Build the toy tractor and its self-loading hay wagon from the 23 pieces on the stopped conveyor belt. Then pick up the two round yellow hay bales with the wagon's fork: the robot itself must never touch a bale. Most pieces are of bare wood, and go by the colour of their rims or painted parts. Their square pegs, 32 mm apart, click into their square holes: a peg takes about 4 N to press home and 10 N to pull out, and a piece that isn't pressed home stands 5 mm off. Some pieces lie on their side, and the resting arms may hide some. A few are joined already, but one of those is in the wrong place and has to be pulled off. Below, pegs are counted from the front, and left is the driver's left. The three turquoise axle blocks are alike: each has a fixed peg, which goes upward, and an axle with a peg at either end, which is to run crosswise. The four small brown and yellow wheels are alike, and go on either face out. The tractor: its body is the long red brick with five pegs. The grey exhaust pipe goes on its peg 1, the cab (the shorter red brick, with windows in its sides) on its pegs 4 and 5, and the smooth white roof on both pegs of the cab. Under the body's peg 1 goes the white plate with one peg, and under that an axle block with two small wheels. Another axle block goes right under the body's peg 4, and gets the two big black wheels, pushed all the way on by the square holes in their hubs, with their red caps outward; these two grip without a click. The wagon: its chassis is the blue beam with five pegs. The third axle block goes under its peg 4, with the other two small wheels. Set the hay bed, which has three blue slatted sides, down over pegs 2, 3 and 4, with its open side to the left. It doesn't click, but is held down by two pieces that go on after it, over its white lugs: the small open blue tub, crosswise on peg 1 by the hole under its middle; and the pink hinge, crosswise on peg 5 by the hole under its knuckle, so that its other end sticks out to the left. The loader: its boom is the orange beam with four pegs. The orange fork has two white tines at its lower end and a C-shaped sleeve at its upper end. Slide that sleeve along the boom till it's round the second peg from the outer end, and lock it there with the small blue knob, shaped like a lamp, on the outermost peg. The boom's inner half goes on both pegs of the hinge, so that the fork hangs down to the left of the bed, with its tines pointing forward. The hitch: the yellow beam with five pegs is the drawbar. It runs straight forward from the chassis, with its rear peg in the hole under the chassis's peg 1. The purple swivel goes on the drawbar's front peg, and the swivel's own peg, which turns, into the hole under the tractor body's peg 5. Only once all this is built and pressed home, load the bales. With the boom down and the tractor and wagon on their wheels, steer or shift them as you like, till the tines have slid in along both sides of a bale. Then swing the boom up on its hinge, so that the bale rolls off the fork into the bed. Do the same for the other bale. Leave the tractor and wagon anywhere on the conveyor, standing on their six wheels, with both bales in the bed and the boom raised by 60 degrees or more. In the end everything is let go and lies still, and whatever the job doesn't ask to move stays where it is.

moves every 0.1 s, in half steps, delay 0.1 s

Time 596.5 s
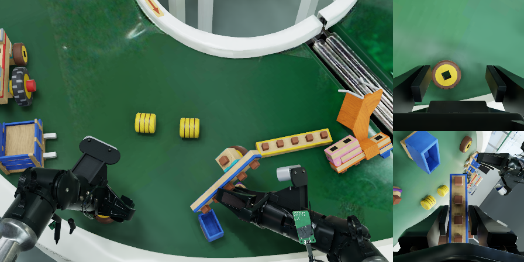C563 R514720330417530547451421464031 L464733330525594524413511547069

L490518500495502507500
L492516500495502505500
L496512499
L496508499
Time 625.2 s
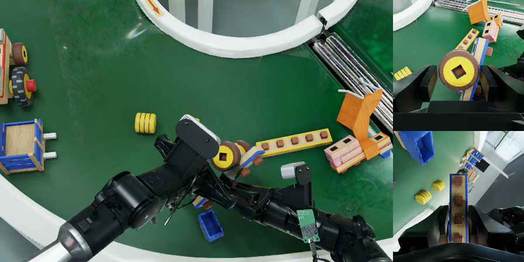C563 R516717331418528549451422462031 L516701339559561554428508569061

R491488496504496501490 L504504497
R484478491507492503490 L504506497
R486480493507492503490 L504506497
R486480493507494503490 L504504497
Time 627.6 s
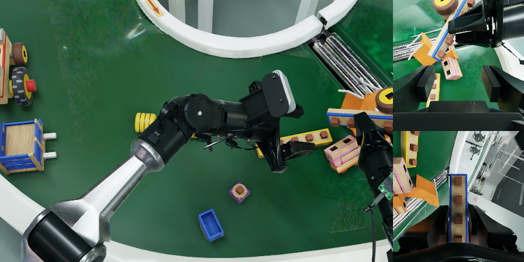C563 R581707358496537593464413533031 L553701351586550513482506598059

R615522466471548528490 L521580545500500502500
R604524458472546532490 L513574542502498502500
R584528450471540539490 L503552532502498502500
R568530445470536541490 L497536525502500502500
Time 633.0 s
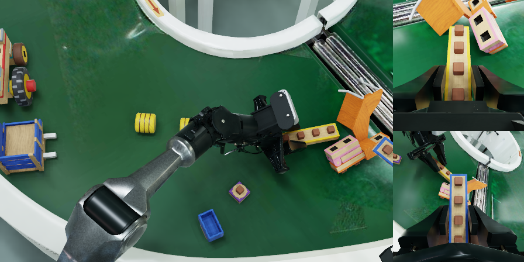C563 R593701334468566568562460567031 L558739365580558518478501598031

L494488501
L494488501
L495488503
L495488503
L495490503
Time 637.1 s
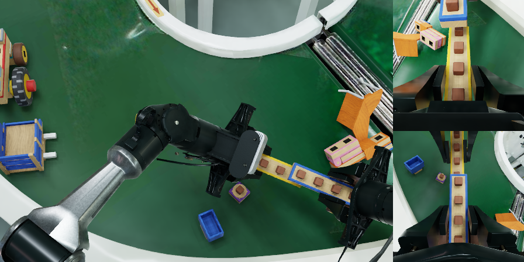C563 R558706328452574548538468587031 L535713340572569499537462584031

L497476496485502497490
L500480498491502498490
L502486498
L502492500
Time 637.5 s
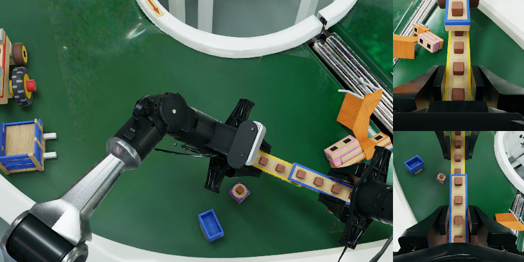C563 R558706328452574548538468587031 L534711339573568494538467587031

L500494500
L500492500
L500492500
L502494500
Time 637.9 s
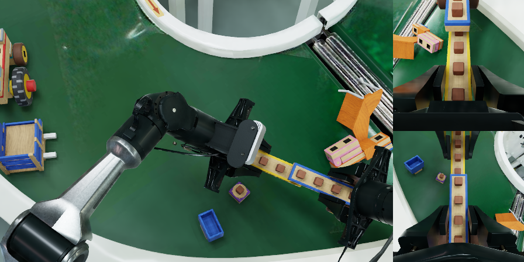C563 R558706328452574548538468587031 L534710339573568493538468587031

L502496500
hold
hold
hold
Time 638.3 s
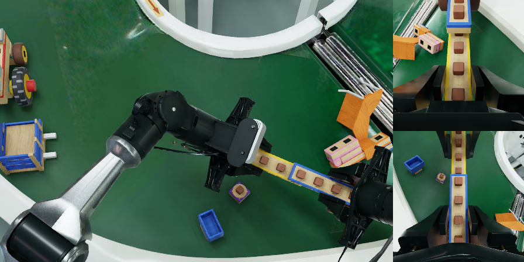C563 R558706328452574548538468587031 L535710339573568493538468587031

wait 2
L500500500498500498490
L500498500
L500496498
L500494498
L499492496
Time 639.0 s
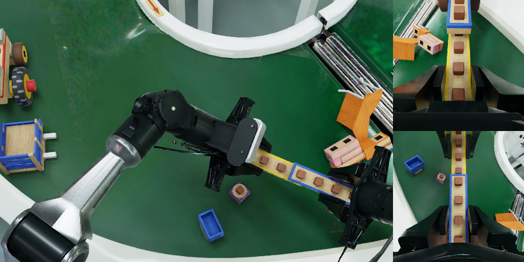C563 R558706328452574548538468587031 L535710339574567492537469587031

L499490494502496500490
L498490492502492502490
L497492495504494499490
L498496498507496496490
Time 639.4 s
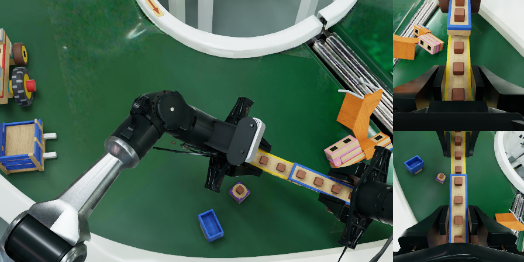C563 R558706328452574548538468587031 L534709339574567493536470588031

L499498504505506495490
L498498509502514498490
L501496506496512501490
L501494506495504503490
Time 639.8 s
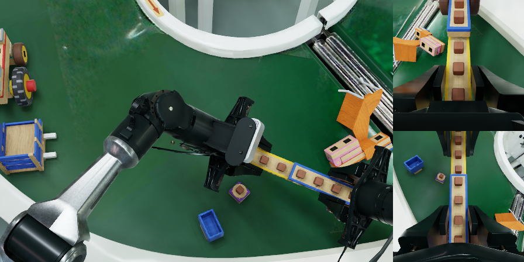C563 R558706328452574548538468587031 L534708339575566492538468587031

L502494498497494505490
L501496494501486504490
L499496494508486500490
L498496492512492500490
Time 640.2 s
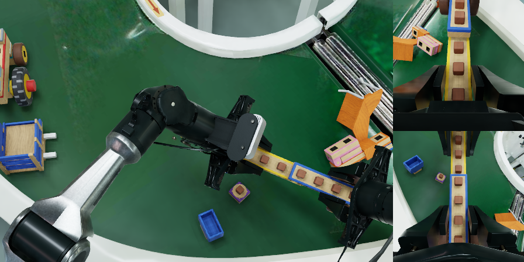C563 R558706328453574548538468587031 L534708339574567491537472589031

L500496500508500498490
L499494504504506499490
L499494504
L500496502
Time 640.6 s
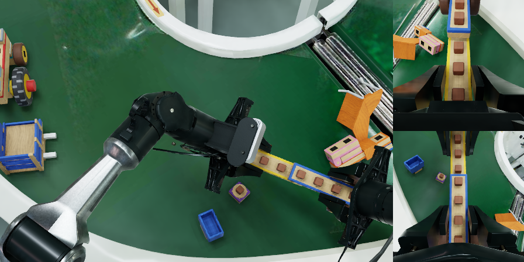C563 R558706328452574548538468587031 L534708338574567493536469588031

L500496500
hold
L500496500
L500496500
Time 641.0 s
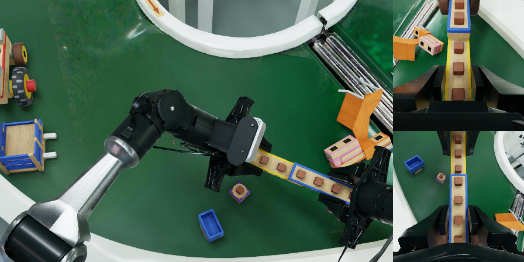C563 R558706328452574548538468587031 L534708339574567493537469588031

hold
hold
hold
hold
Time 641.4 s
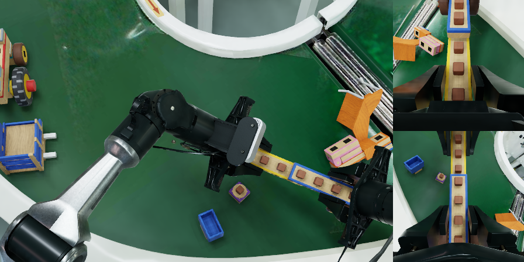C563 R558706328452574548538468587031 L534708339574567493537469587031

R504508499497500496490 L506484491499502494490
R510518498495500495490 L514470481498502490490
R512522498493500495490 L518464478498506488490
R514526497493498493490 L519458476497506486490
R514528497493498493490 L518458476498504488490
R512528498493498493490 L518458476496500491490
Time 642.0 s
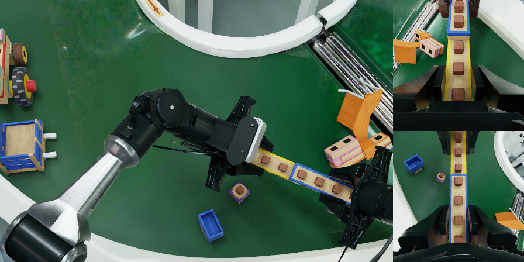C563 R558706327453574548539468587031 L535707338575566492538468587031

R510526498493498493490 L516460478500502492490
R510526498493498493490 L516460478502504491490
R510528498493498493490 L516460478500502490490
R510528498493498493490 L516464476498502490490
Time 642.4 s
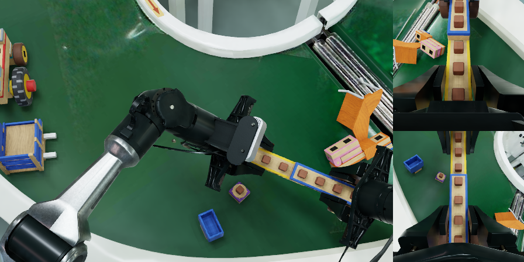C563 R559706328453574548539468587031 L535706338575566492538468587031

R505520497495500497490 L511474483498500492490
R502514498 L506482491499500496490
R500510498498498498490 L503490495
R500510498 L501492496500498498490
R500506498 L500496500
R498504498500498500490 L496502501500498500490
R496500499 L495506503500498502490
R496498499 L493510506501496504490
R494496499500498502490 L489514508
R494496499 L491514508
R494496499 L491514508
R494496501 L492512510
R494496501 L492512510
R496496501 L492512510
R496496501 L492512510
R496494501 L493512507
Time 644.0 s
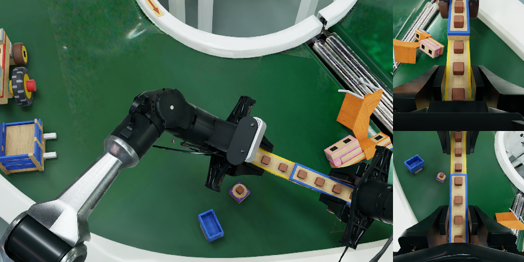C563 R558706327453574547538469587031 L535707338575566492537469587031

R496494501 L495510507
R496494501 L495508507
R498494500 L497508507
R498494500 L497508505
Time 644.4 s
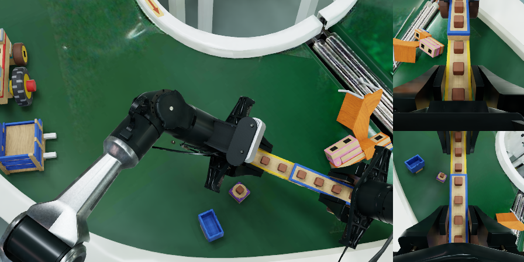C563 R558706328452574547538469587031 L535707338575566492537468587031

R498494500 L497506505
R498494500 L499506504
R498496498 L499506504
R498496498 L499506504
R498496498 L498506502
R498496498 L498506502
L498506502
L498506502
L498504502
L498504502
L498504502
L498504502
L498504502
L500504502
L500504502
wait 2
R502502500 L502498500
R504506499500500498490 L505492495498500498490
R504506499 L505492495
R502504500 L505492497
R502504500 L505492497
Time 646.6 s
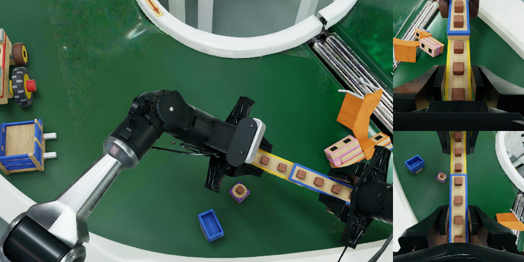C563 R558706328452574547538469587031 L534707338574566493537468587031

R502504500 L505492497
R502504500 L505492497
R504504499 L505492497
R502504500 L504492497
R502506500 L503494495
R502506500 L503494495
R502506500 L503494495
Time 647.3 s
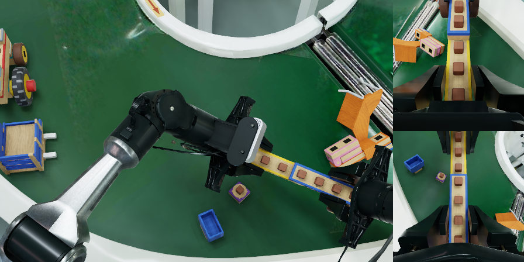C563 R558706328453574547538469587031 L535707338574567493537468587031

R502504500 L503496495
R500504500 L504496497
R500504500 L504494497
L502494498
L502496498
L502496498
L502496498
L500496498
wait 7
R502502500500500500522
R502502500500500500522
R500502500500500500517
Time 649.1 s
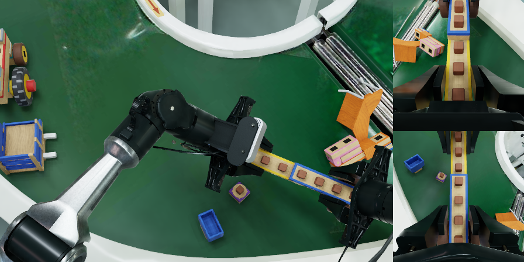C563 R558706328453574547538469587042 L535707338574567492537469588031

hold
hold
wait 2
R512480489
R522464477
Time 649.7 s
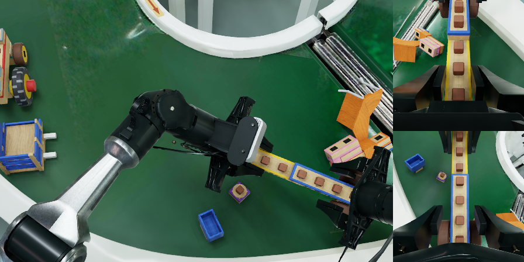C563 R558706327453574547537469587052 L535707338574566492537469588031

R518458480505496495500 L502498500498498498490
R510460490510490490500 L502498500496496499490
R493466507521478481500 L502494500483486497490
R480472521529470474500 L500492500475476497490
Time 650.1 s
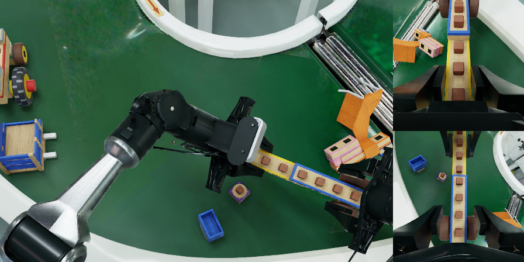C563 R560701325453574549534464587052 L535707338575566492536470589031

R467470529538462468500 L500490500465466497490
R463468536542462465500 L500488502458460496490
R459470541544464464500 L501488504454458495490
R460474543544466464500 L501488504452456496490
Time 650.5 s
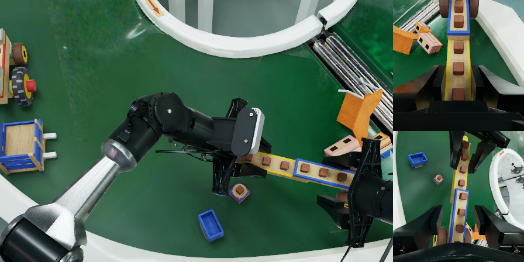C563 R553696327453571552508445583052 L535706337577564493519488597031

R462484543540468467500 L499488504450456496490
R463490540537472470500 L499488504450456496490
R469496537532478475500 L499488504450456494490
R474498534527484480500 L499488504450456494490
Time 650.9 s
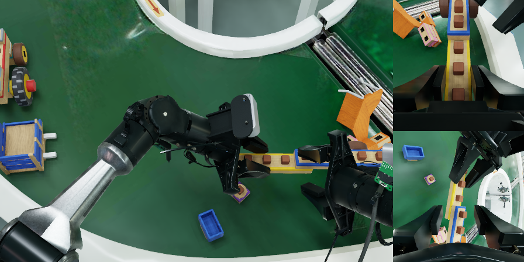C563 R545695331452569555483432571052 L535705337579561495495516599031

R488496529520492488500 L499488504450456494490
R501494522514498491500 L497488507450458494490
R508494519509502494500 L497490507452460494490
R508494517507502496500 L497490507454462493490
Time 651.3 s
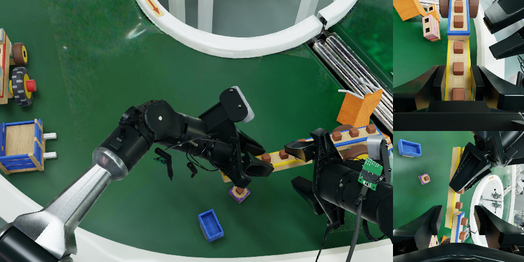C563 R542696333452567557475428564052 L535703337582558497472543586031

R507494515507502496500 L497492507458466494490
R507494515507502496500 L497492507462468496490
R507494513505502497500 L497494507471474496490
R506496509 L497494505475478497490
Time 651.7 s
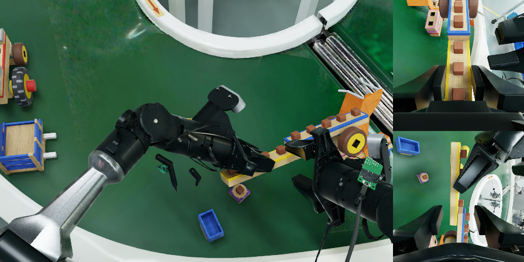C563 R542696334453567558474427563052 L534702337583555500458563566031

R503496505 L499496504487488497490
R503494504 L499496504496494499490
R501494504 L499498506
R500496502 L499498506
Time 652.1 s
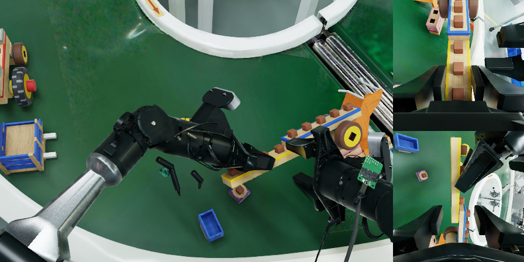C563 R543696335453567558474427563052 L534702337584554501455569557031

L499498504
L499498504
L499498504
L499498504
hold
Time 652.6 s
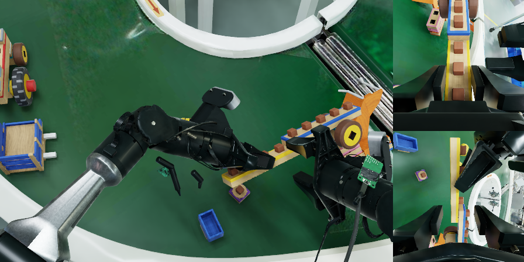C563 R543696335453566559474426563052 L534702337584554502455569557031

hold
hold
hold
hold
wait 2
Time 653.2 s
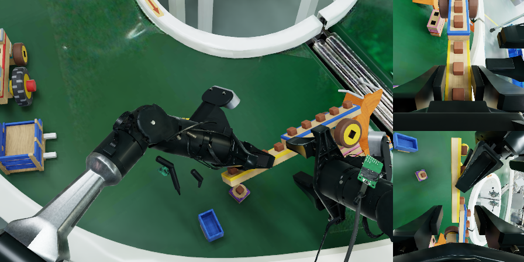C563 R543696335453566559474426563052 L534701337584554502454568557031

hold
R488508511
R476516521498502500500
R471524526
R471528526
R477524525
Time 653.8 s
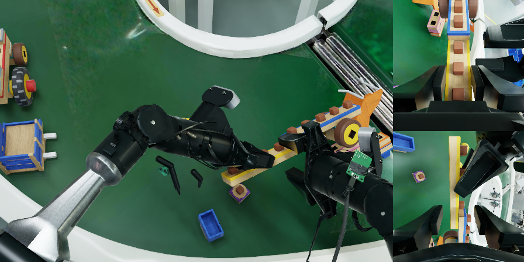C563 R540699338454567558474427563052 L534701337584554502454568557031

R480518522
R489514517
R496512511498502502500
R497506505
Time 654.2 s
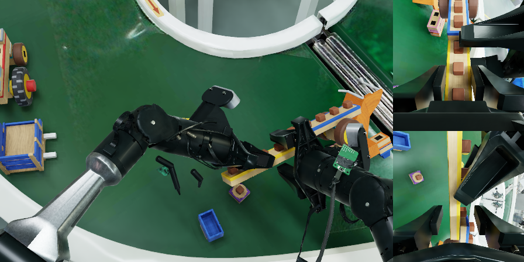C563 R538703342455568558474428564052 L534701337584554502454568557031

hold
R498494498
R497492496
R497492496502500502460
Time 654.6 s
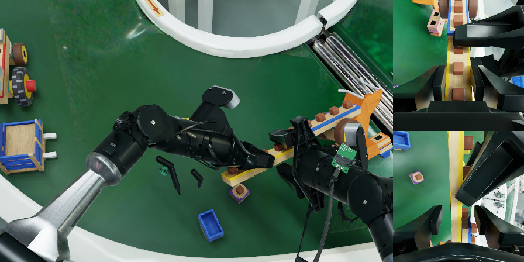C563 R538705343455568557474428565052 L534701337584554502454568557031

R497494496502500502460
R497494496502500502464
R499498496500500500475
R499498496500500500475
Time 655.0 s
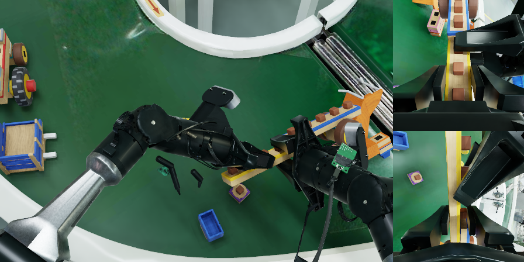C563 R538704343455568558475428564027 L534701337584554502454568557031

R499498496500500500475
R499498496
R499498496
R497498496
hold
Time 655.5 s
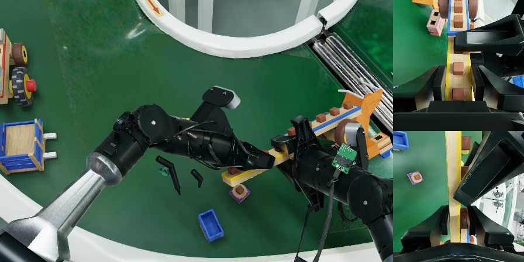C563 R538704343455567558475428564027 L534701337584554502455568558031

hold
hold
hold
L500502502498498500514
L500502502498498500509
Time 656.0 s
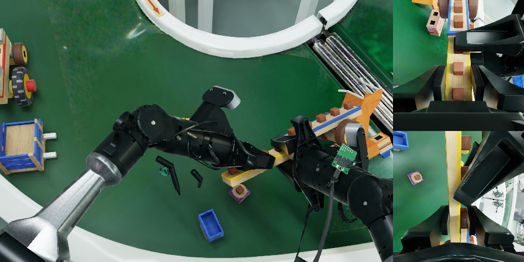C563 R538704343455567558475428564027 L534701337584554502455568558032

L500502502500498500507
L501504496
R505500503 L501504494
R505500503 L501504494
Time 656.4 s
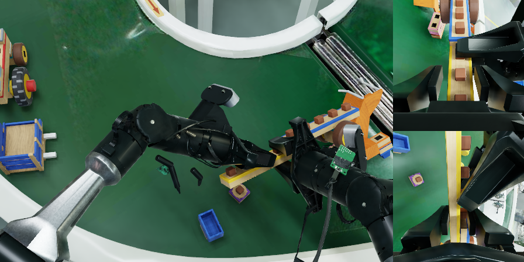C563 R537704342454568558475428565027 L534701338584554503454568558040

R505500503 L501504496
R505500503 L499504496
R505500503 L499504496
R503500504 L500504498
L479490498
L461476498498502498500
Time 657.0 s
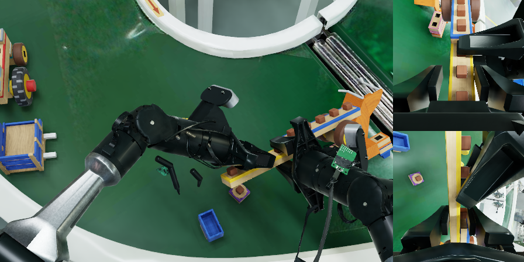C563 R537704342455568558475428565027 L534701338584554503454568557040

R508502511504502497490 L457456480498506498500
R514504520507506494490 L464442463498510498500
R538510543518512486490 L475430428501516504500
R558514566529518480490 L484422403504520509500
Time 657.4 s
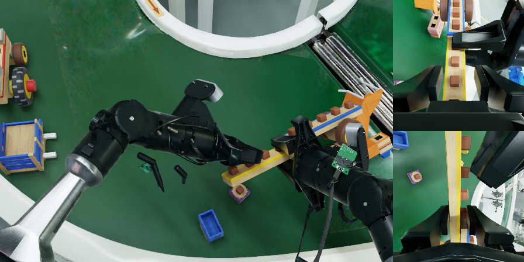C563 R538704344456567560474427563027 L528693336585553503455569557040

R580512580539522472490 L485490429506514531510
R591504583546524466490 L488564470506508550510
R595482574553520460490 L485634517507500564511
R595464562559518457490 L482670541506498568507
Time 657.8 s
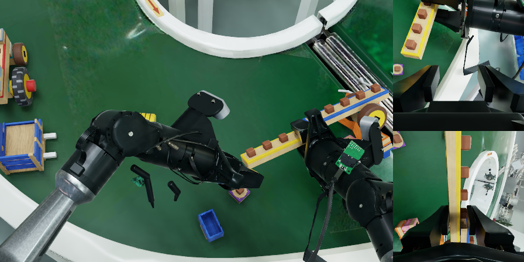C563 R550707354472560575470420552027 L525690325576565500450559563050

R587444543562512455490 L483680555510498567506
R577428527564508454490 L486676562517500564500
R562410505566502454490 L492658561524502558500
R549394490566500456490 L498644560530506555500
